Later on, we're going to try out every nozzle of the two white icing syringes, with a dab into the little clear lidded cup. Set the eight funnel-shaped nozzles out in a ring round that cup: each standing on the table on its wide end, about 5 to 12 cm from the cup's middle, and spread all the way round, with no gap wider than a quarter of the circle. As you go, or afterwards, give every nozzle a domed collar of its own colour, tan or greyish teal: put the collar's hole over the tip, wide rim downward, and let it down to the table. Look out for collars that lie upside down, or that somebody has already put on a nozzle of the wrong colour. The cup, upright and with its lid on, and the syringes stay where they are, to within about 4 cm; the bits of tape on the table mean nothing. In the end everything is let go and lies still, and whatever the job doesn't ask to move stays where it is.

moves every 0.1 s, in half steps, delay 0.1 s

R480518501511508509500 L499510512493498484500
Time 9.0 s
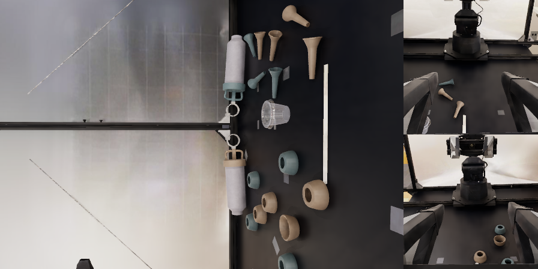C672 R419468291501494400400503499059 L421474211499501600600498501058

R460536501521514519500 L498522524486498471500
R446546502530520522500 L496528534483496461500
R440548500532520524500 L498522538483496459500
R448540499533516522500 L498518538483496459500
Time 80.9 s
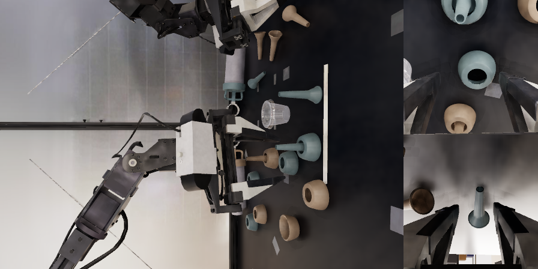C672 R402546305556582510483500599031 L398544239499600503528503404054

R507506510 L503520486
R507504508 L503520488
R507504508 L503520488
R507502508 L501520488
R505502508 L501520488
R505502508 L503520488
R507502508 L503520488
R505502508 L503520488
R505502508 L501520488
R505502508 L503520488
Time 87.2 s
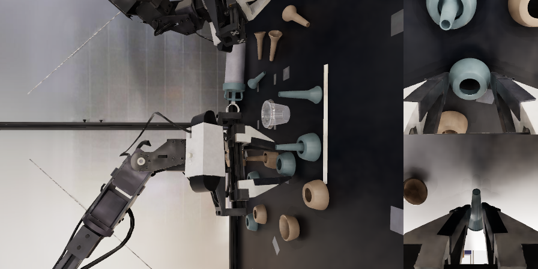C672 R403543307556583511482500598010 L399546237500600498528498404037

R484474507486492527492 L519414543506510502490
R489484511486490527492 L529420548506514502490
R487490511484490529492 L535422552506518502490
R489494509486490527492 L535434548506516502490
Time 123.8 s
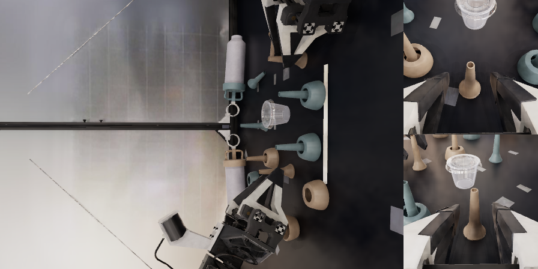C672 R405541274431512429428501570031 L397541234476552582596500528043

L500502500500500500505
hold
L496502500
hold
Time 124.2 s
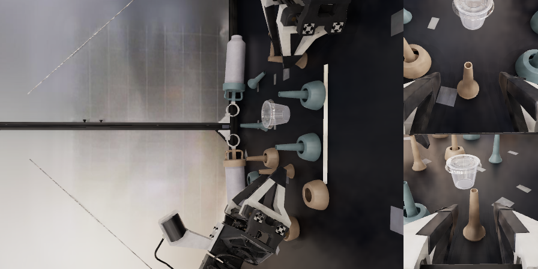C672 R404541274431511428428501569032 L397541234476552582596500528054

R498474494 L496476506
R497450488 L495450510
R483418489502506494500 L478416499497502510500
R470400494505510488500 L463398484491504521500
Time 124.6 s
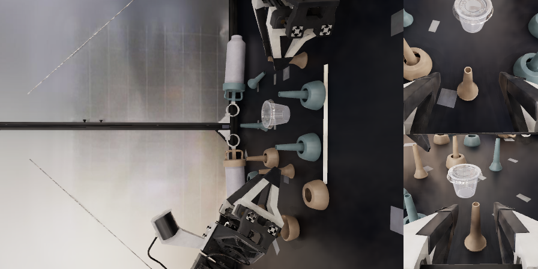C672 R404536273431512429428500570032 L397537234477554581596500527054

R454408501509516481500 L450420469485504523500
R444424504509520477500 L447448461481504521500
R454446503507516482500 L454470467483502519500
R448460503509518479500 L458480469475504516500
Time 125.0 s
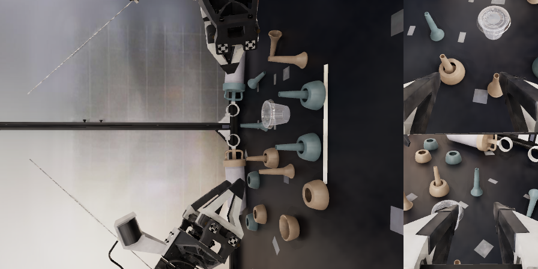C672 R394521274425524439437501578032 L389526227472559576596517522054

R442466500510522475500 L458484469469506512500
R429478495510526469500 L454490467463506510500
R425490493510526469500 L452492467460506509500
R429510489510524471500 L456494471462508506500
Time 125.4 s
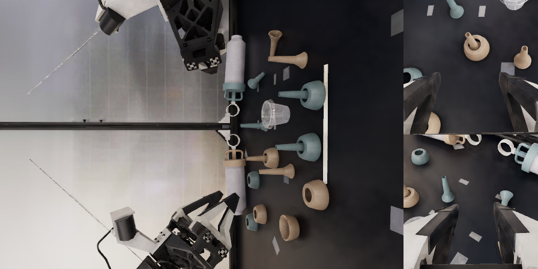C672 R382519276421541454450501586032 L384526221472573562596526512054

R429520487508524471500 L458496475464508502500
R455516485505516480500 L469496486476506500500
R457528485505514484500 L471500488478504497500
R459540483507512484500 L471502488474504496500
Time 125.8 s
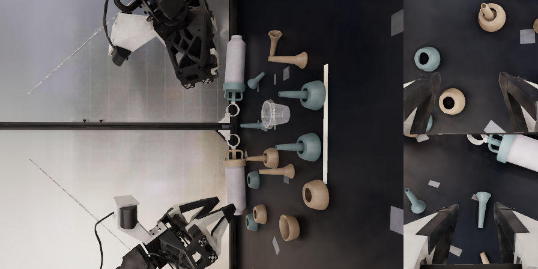C672 R372523277422553466461502592032 L379526217474582550596529503054

R455540483505512484500 L473504486476504496500
R459550485505512486500 L471504486474506496500
R465558484503510488500 L471506486474506494500
R475558482503506490500 L473506486474506494500
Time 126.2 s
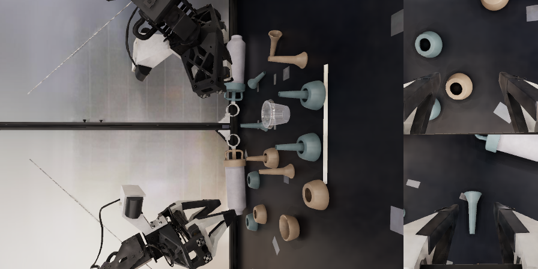C672 R365533277425562476470500595032 L376527214479590538597525494054

R483532483500504494500 L471508484471508490500
R493508480 L469512482467510488500
R499494482 L467516480465510484500
R501492480 L469516482467508482500
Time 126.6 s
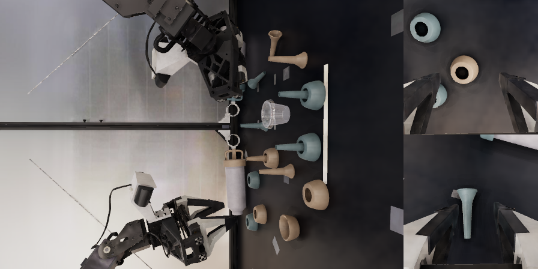C672 R362540277427565480473498596032 L372530211487597521597517484054

R501490480 L477510489477506487500
R501490482 L482512493485504491500
R501490482 L486512497490502495500
R501490480 L486514499492502495500
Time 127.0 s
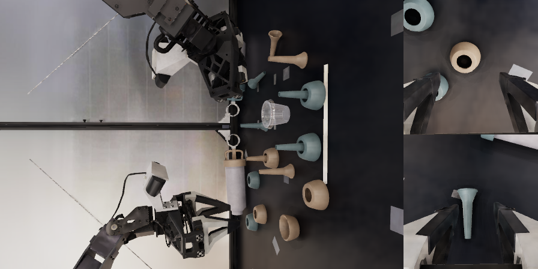C672 R362540277427565480473498596032 L370533208495600507597507478054

R501490480 L486512497494502496500
R501490480 L488510497494502496500
R501490482 L488510499494502496500
R501490482 L488510499494502496500
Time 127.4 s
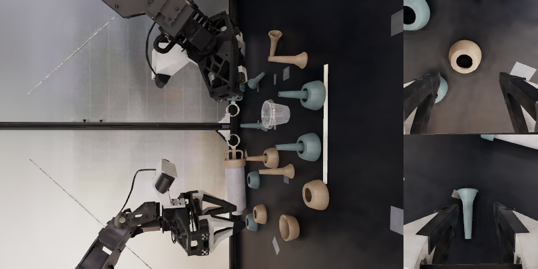C672 R362539277427565480473499596032 L369536207498600502597503476054

R501492486 L488506501
R501494488 L490500501
R499494488 L490496503
R501494490 L492496503
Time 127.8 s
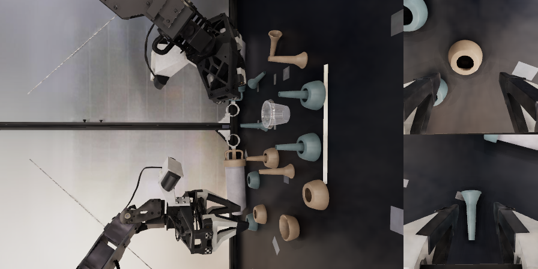C672 R362539276427565480473499596032 L368538207499600500597501476054

R501494490 L492494503
R501496492 L492494503
R499496492 L492494503
R499496492 L492496503
R501496492 L492494503
R501496492 L494496500
R501496492 L494496500
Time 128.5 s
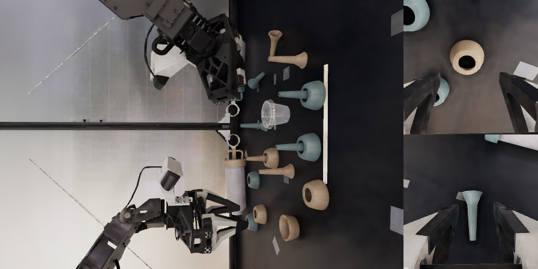C672 R362539276427565479473500596032 L368538207499600500597501476054

R499496492 L496496502
R499496492 L496496502
R500496494 L496496500
R500496496 L496496502
R502496494 L496496502
R502496494 L496496502
R500496496 L496496502
R500496496 L496496502
R500496496 L496496500
R502496494 L496498500
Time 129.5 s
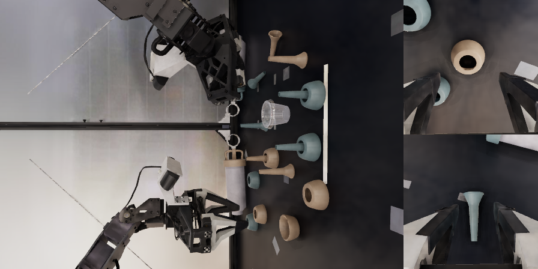C672 R362539276427565479472500596032 L367538207499600500597501476054

R502496494
R500496496
R500498496
R500498496
R500498496
R502514498 L500512502
R502530500 L500526500
R502528502 L500524500
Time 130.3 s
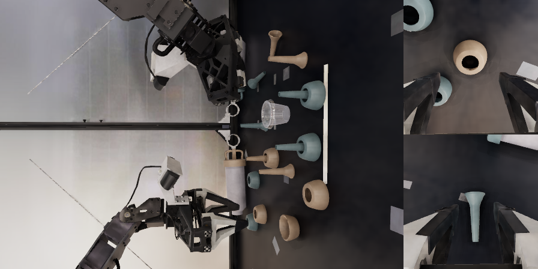C672 R362540275427565479473501596032 L367538207499600500597501476054

R502530504 L504524496
R502528504 L506526494
R502530506 L506526494
R502524506 L506522494
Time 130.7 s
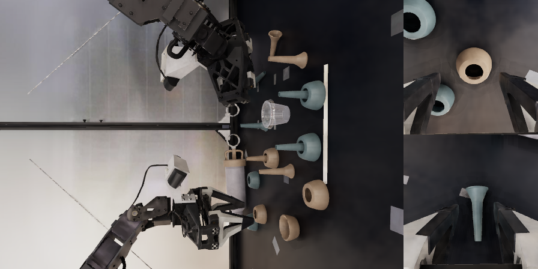C672 R362545275427564478473502596032 L366542208498600501597502476054

R502514506 L507522491
R502508506 L505522492
R502506506 L507524491
R502506506 L507524491
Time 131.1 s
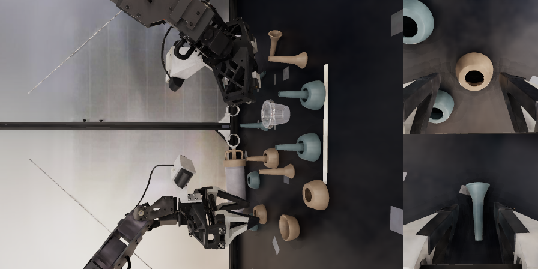C672 R362546275427564478472501596032 L366544208498600501597502476054

R502506506 L508520493
R502506506 L508514493
R502506506 L508510493
R502504506 L507508491
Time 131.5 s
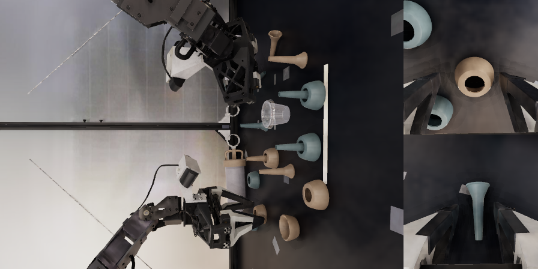C672 R362546275427564478472501596032 L366546208498600501597502476054

R502504506 L508506493
R502504506 L508506493
R502504506 L508506493
R502504506 L508506493
R502504506 L508506493
R500504506 L506506494
R502502502 L504504496
L502502498
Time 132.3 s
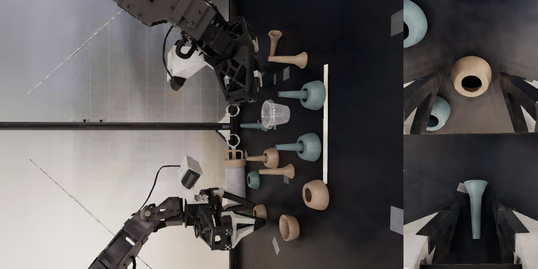C672 R362546275427564478472501596032 L367547207499600500597501476054

hold
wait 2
R500502500500500500468 L502502498500500498473
R500502500500500500468 L502502498498500498473
R500500500500500500482 L502502500498500498484
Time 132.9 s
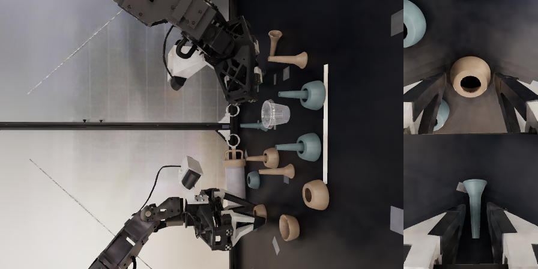C672 R362547275427565479472501596009 L367547207499600500597501476036

R500498500500500500492 L500502500500500500492
R500500500500500500492 L498502500500500500492
R500500500500500500492 L500502498500500500492
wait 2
R498474494 L498478504
R495448488498500498492 L495456510
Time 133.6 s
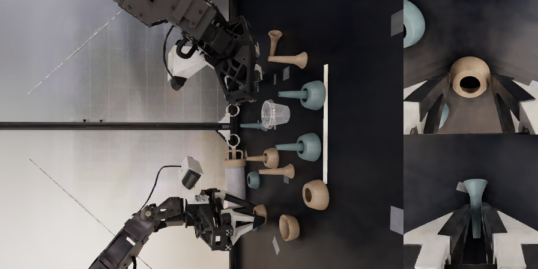C672 R362547276427565479472499596009 L367547207500600500597500476036

R495444484484504493492 L512440527500504500490
R497448482469506488492 L527430544504508502490
R497464486471508488492 L535440546504510504490
R498474494473508488492 L545446549504512504490
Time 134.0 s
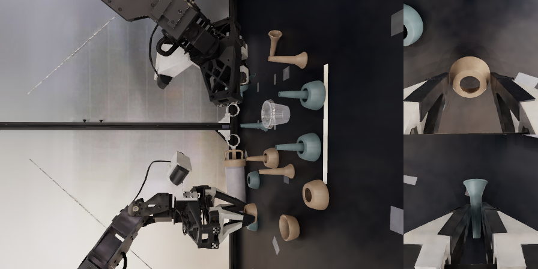C672 R363541274430567475474509596009 L370541209501600498596498474036

R500482496473508486492 L553450549504514504490
R500486496473508486492 L553454547506514504490
R498486494473508484492 L554454553506514504490
R498484494473508484492 L554452557506514502490
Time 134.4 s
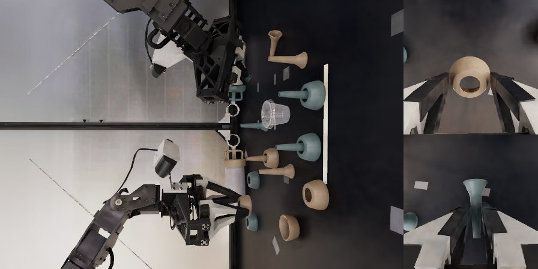C672 R364540273435569468480525595009 L379535216501600498594498466036

R498484494477508485492 L550454555504514502490
R498486496477508483492 L552454559506514502490
R500486496475510482492 L556458560506514502490
R498484496477510483492 L552464557504512502490
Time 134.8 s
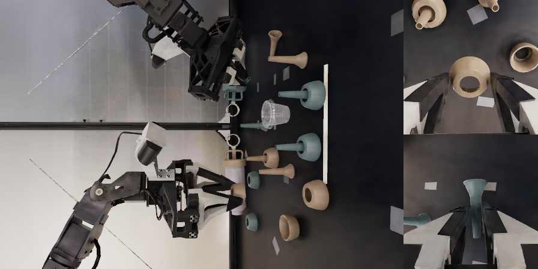C672 R364539272441571462489540591009 L388530224501600499591499459036

R498484494475510482492 L551496551502512502490
R500484494474512478492 L547522549502512502490
R498486496481508483492 L533524538502510502490
R498486496479510481492 L516508525504506502490
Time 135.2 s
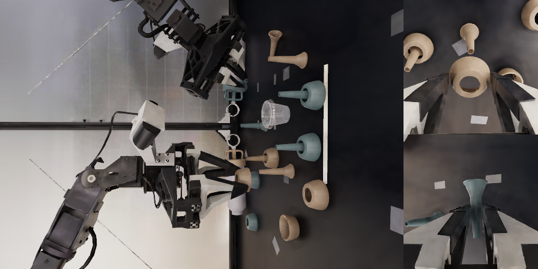C672 R365538272448572455502554584009 L397532232500600498588499452036

R502486496476512475492 L505496516
R502484494474514472492 L501492512
R502484494472516470492 L501492510
R502484494474516468492 L501492510
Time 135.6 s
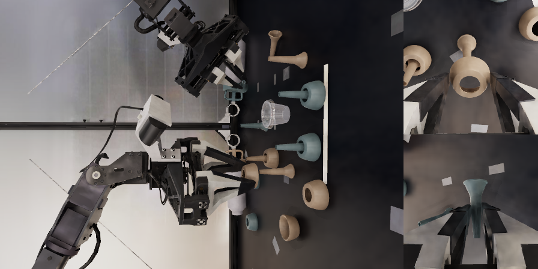C672 R366538271455574450516562577009 L397532232500600499587499452036

R502484494476514468492 L501492510
R502484496476512466492 L501492510
R500484496476508464492 L501492510
R502486494477510461492 L501490510
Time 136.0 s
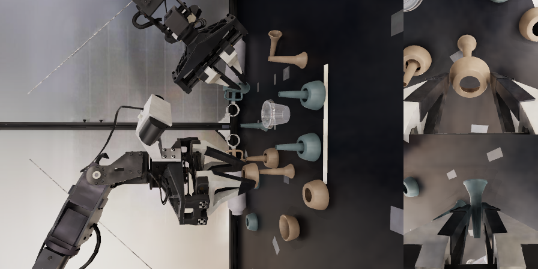C672 R368537270466575443536566566009 L397532232500600499587499452036

R502484494479512461492 L501490508
R504484494484510465492 L501490510
R503480492484510467492 L501490510
R499478488484512465492 L501492508
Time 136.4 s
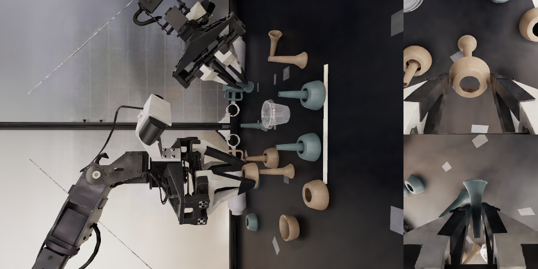C672 R369537271480575437558561554009 L397532233500600499587499452036

R497476484482514463492 L502494506
R497478486484514463492 L502496504
R497482488486514463492 L502496504
R497486488489514461492 L502496504
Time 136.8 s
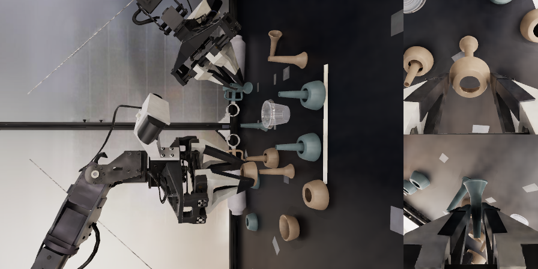C672 R371535270492573432575550544009 L397532233500600500587500452036

R499486488491514460492 L502496504
R497486490491514460492 L502496504
R499486490493512458492 L502496504
R499486492495512458492 L500496504
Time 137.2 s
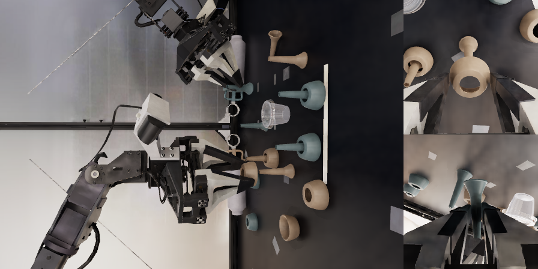C672 R372534269504571429589530535009 L397532233500600500587500451036

R499486492495510458492 L500496502
R498494494496508468492 L500496502
R496502496497506478492
R496506496499504484492
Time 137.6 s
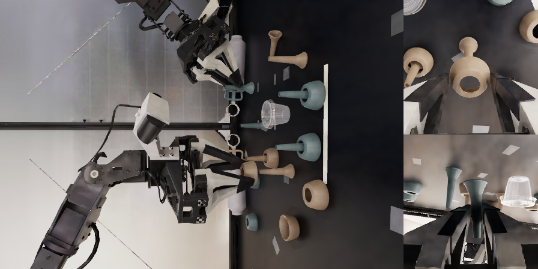C672 R374534269516568428595510530009 L397532233500600500587500451036

R494508494499504486492
R494506494497504486492
R494504494497504488492
R491496493496504494492
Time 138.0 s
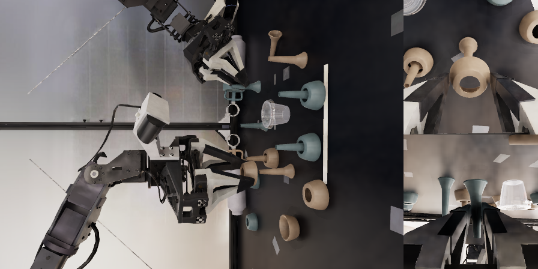C672 R375537269521567429596502529009 L397532233500600500587500451036

R488492493496504498492
R490492493
R490492495
R490492495
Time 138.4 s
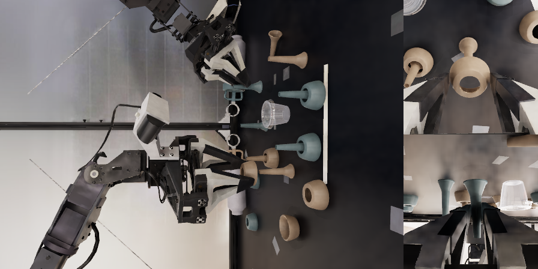C672 R375537269521567429596500528009 L397531233500600500587500451036

R490492495
R490492495
R490492495
R490492495
R492492495
R496496496
R498496498
R498496498
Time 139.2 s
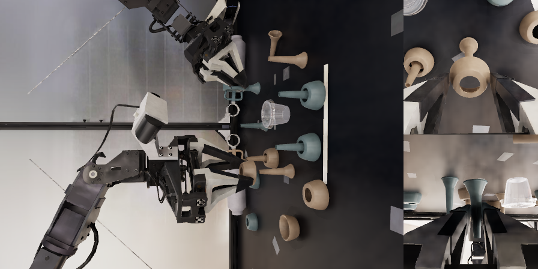C672 R374537268521566428596500527009 L397531234500600500587500451036

R498496498
R498496498
R498496498
R498496498
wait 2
R500508498 L498512500
R500514500 L500522502
R500518500 L500530500
R500518502 L500536494
R500514502 L501534490494500498490
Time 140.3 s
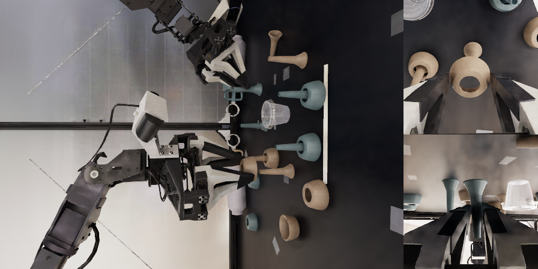C672 R373538268521565427596501528009 L397532235499600503587502451036

R500514502 L501526490494498498490
R502518502 L503522490494500498490
R500520502 L501520490494500498490
R502520504 L501520488494500498490
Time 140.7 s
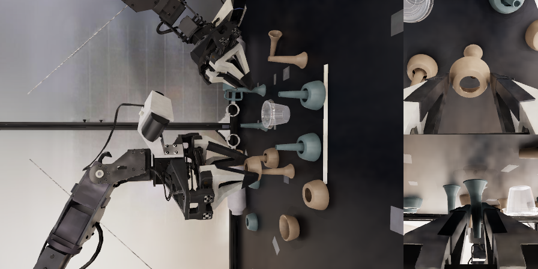C672 R373540268520565427596501528009 L397533235499600503587502452036

R502516504 L501520490494500498490
R502510504 L501522488494500498490
R502508504 L501520490494500498490
R504504504 L501520490494500498490
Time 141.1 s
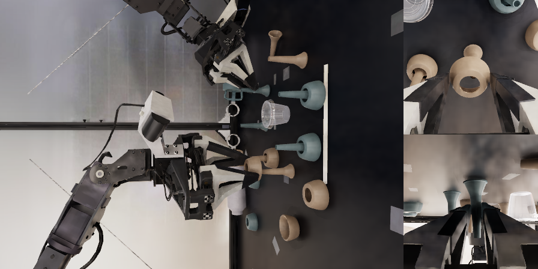C672 R373542268520565427596501527009 L397533235499600503587502452036

R502504504 L503520490494500498490
R502504504 L501520490494500498490
R502504504 L501520490494500498490
R502504504 L501520490494500498490
R502504504 L503520490494500498490
R502504504 L503520490494500498490
R502504504 L501518490
R502504504 L501520490494500498490
R504504504 L501518490
R504504502 L501518490
R504502502 L501520490494500498490
L503518490
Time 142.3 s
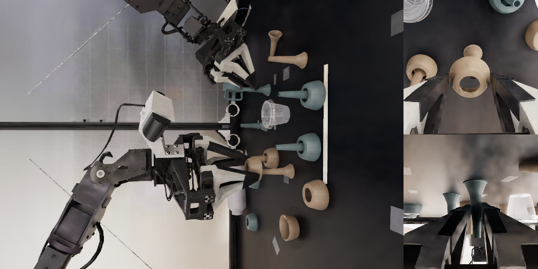C672 R373542268520566427596500527009 L397534235499600502587502452036

L501514492
L500508494
L502508494
L500508494
L500506496
L502506496
L500506496
L502506496
L500506496
R498500500500500500524 L502522496
R498500500500500500524 L502538496
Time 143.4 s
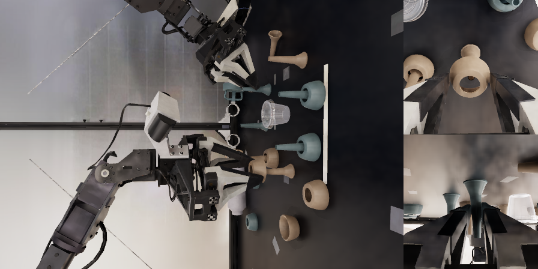C672 R373542268520566427596500527013 L397535234499600501587501451036

R500500500500500500519 L502532496
L500530496
L502532496
L502534494
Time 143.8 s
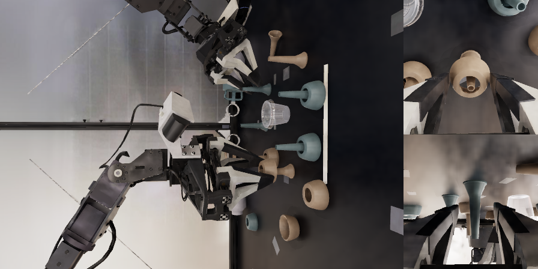C672 R373543268521566428596500527032 L397540234499600501587501451036

L502524494
L500520496
L500520496
L502524496
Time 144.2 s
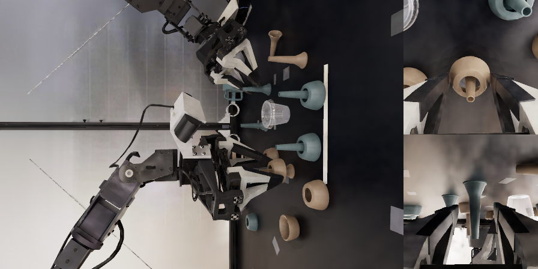C672 R373543268521566428596500527032 L397543234499600501587501451036

L500522496
L500522496
L502518494
L500512496
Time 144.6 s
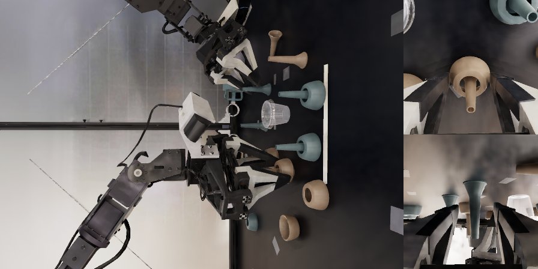C672 R373543268521566428596500527032 L397546234499600501587501451036

L500508496
L500506496
L500506496
L500506496
L500506496
L502506494
L502506494
L500506496
L500506496
L500504496
L500504496
L500504496
L500504496
L500504496
L500504496
L500504498
hold
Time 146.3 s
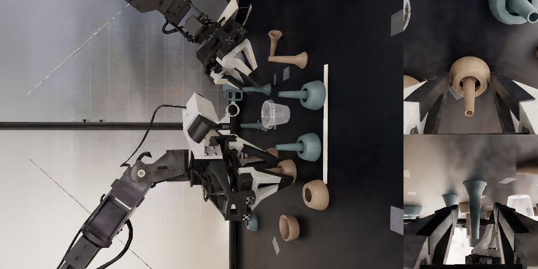C672 R373543268521566428596500527032 L397547234500600500587500451036

hold
hold
hold
R498472494 L500502498500500500514
R495444488500498500500 L500500500500500500513
